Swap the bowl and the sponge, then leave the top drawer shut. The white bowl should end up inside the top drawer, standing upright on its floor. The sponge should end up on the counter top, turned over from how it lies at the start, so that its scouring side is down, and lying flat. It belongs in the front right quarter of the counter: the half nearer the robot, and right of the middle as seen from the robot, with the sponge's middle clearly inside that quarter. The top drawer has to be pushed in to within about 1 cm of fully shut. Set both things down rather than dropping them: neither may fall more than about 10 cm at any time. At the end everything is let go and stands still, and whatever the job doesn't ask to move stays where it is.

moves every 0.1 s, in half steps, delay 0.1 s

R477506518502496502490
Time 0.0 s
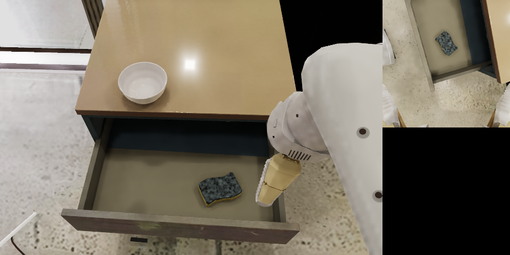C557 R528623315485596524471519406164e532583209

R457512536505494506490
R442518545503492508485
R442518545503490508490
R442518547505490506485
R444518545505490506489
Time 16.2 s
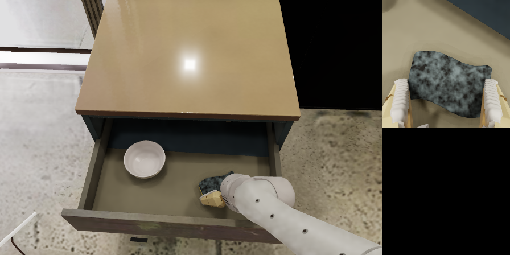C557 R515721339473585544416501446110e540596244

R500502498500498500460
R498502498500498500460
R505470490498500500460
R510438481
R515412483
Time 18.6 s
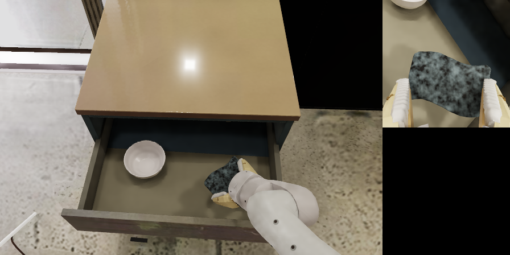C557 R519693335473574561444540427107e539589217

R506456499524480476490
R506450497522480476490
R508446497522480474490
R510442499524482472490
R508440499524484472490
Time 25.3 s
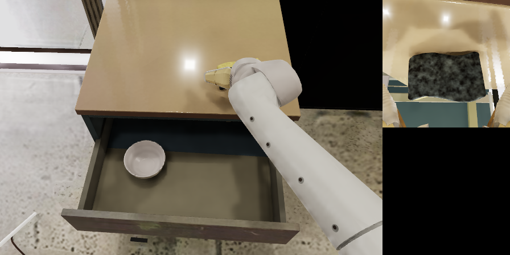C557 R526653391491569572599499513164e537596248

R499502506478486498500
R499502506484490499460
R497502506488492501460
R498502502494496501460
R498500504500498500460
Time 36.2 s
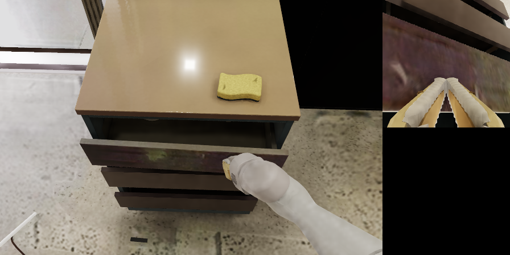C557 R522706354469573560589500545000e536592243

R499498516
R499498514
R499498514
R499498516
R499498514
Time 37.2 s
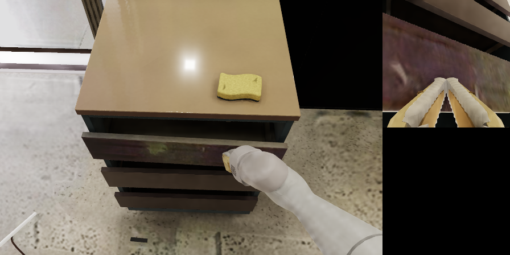C557 R522706359469573560589500545000e535593247

R498498504
R500498504
R500500504
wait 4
R500500504
R501500508
R501500508
hold
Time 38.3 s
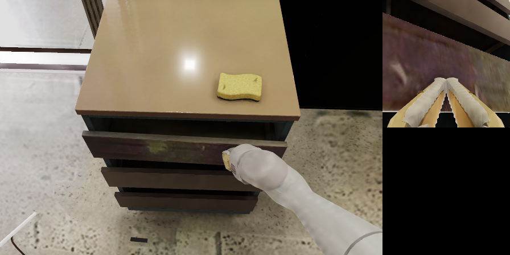C557 R522706361469573561589500545000e535592246

R497468470
R497436440
R500426434500498500540
R499434444500498500540
R497442446500500498540
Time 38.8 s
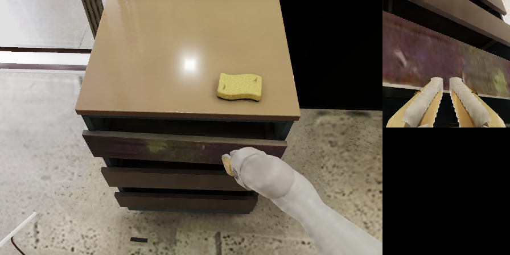C557 R522695351469573561589500545020e533587235

R495442446500500498540
R493442448500498500540
R495442448500498500540
R499466466500500500540
R501488488500500500540
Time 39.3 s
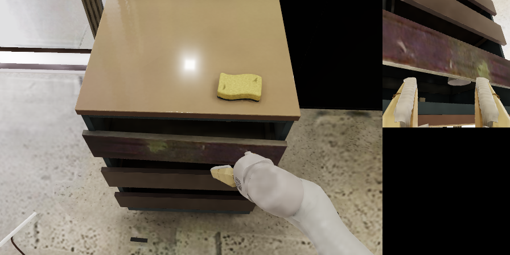C557 R521680339469573561589500545103e531582218

R502504496498500500528
R502504496498500500513
R501504494
R501504494
R502504496
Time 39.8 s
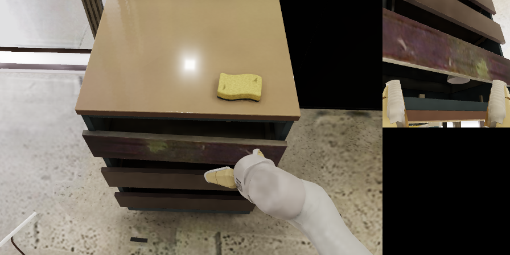C557 R521680338469573561589500546131e531582216

hold
hold
hold
hold
hold
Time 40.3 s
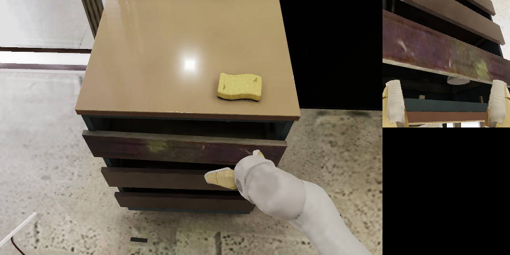C557 R521681338469573560589500545131e531582216

hold
hold
hold
hold
hold
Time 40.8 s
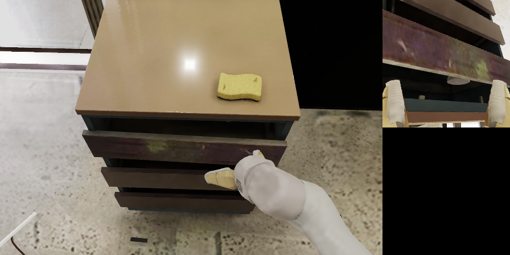C557 R521681338469573560589500545131e531582216

hold
hold
hold
hold
hold
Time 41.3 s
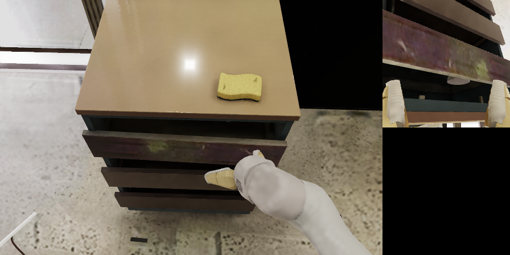C557 R521681338469573560589500545131e531582216

done
